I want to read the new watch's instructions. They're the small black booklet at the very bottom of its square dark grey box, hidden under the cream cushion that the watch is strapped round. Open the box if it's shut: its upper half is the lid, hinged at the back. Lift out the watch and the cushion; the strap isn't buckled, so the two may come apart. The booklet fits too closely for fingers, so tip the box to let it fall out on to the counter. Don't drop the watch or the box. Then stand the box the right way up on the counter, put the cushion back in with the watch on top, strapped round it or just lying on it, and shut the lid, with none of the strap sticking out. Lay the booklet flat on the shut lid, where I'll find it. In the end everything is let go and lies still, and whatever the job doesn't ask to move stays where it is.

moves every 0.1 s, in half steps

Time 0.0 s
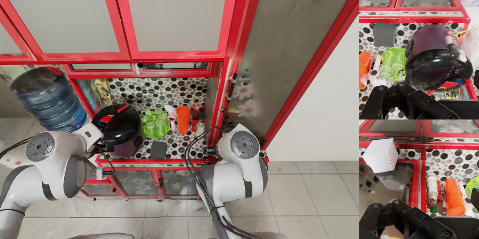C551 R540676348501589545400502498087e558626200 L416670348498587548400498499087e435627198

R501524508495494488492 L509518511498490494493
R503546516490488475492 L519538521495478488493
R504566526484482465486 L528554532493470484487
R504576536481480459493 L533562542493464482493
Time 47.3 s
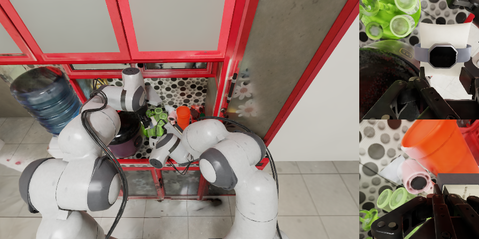C551 R488731426519537591563567460004e539623314 L449701404499600500551500414054e438606288

R504478462502506558496
R503480460504504558496
R505482460504502558496
R505486458504502558496
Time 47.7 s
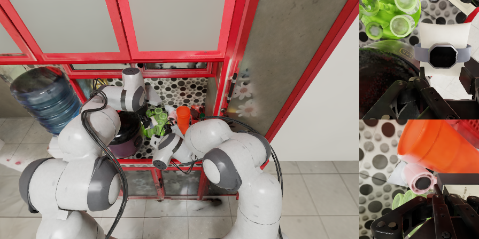C551 R487730424513537592541583462004e542621313 L449701404499600500551500414054e438606288

R507490458506502559496
R507494456506502557496
R505498456507502555496
R507496460503500542496
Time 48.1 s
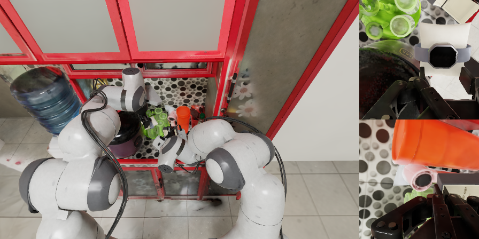C551 R486731422506535594520591465004e543620312 L449701404499600500551500414054e438606288

R508494462506500538496
R508492462507502541496
R510492465508502537496
R510492467504502526496
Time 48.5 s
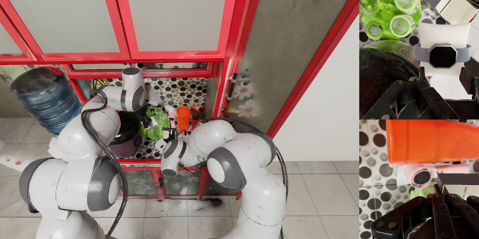C551 R486733419500531595502595469004e544620312 L449701404499600500551500414054e438606288

R510490473501500516496
R509488477499500510496
R509486479499500508496
R511486479500500506496
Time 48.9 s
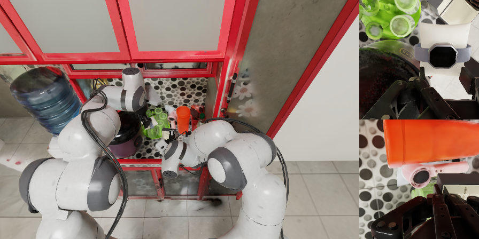C551 R486733419499531595498595469004e545620312 L449701404499600500551500414054e438606288

R511486481
R509488485
R505492490
R500496496
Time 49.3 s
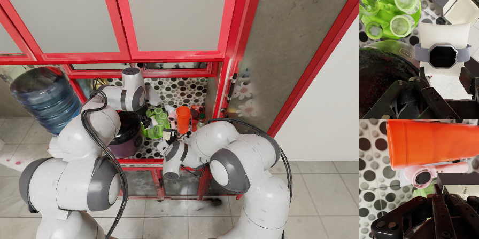C551 R488731416499531595497595469004e546618310 L449701404499600500551500414054e438606288

hold
R498504502
R498504504
R498504504
R498504502
R498504504
R498504504
R498504504
R498504504
R498504504
R498504504
R498504504
R498504502
R498506502
R498506502
R500504502
